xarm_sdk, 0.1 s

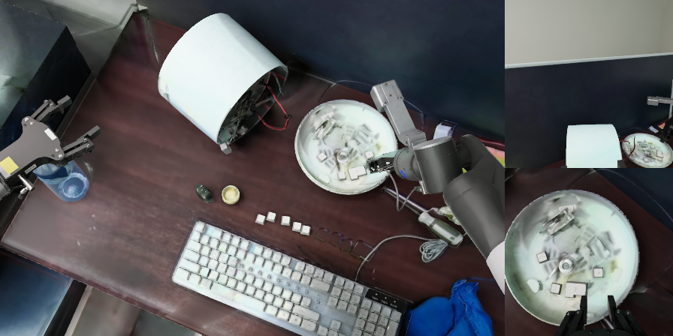R 575 -26 73, 30 24 -92, 64 -77 0, 25. L 347 439 325, 91 -39 -12, -39 -92 -1, 65. Camera 113 54 1089, 32 13 -94, 38 -92 0
right.set_servo_cartesian([574.5, -26.5, 73.3, 179.9, -22.6, 39.9])
right.set_gripper_position(299)
left.set_servo_cartesian([347.0, 439.3, 325.3, -175.8, -83.2, -27.3])
left.set_gripper_position(781)

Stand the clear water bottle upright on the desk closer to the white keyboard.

right.set_servo_cartesian([566.4, -34.3, 104.9, 179.7, -23.2, 40.2])
right.set_gripper_position(301)
left.set_servo_cartesian([347.1, 439.4, 325.2, -175.7, -83.2, -27.4])
left.set_gripper_position(795)
